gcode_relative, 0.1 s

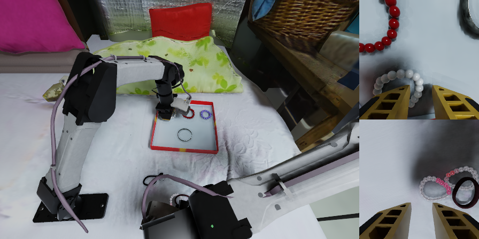R -69 -15 55, 2 18 -98, 97 -26 -3, 25. L 349 8 26, -6 -12 -99, -94 33 1, 25. Camera -86 4 542, 62 -6 -78, -6 -100 4

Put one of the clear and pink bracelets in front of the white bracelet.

T1 G91 G1 X0.0 Y0.0 Z0.0 A0.0 B0.0 C0.0 S25.9
T2 G91 G1 X0.1 Y-0.7 Z0.7 A0.0 B0.0 C0.0 S26.3
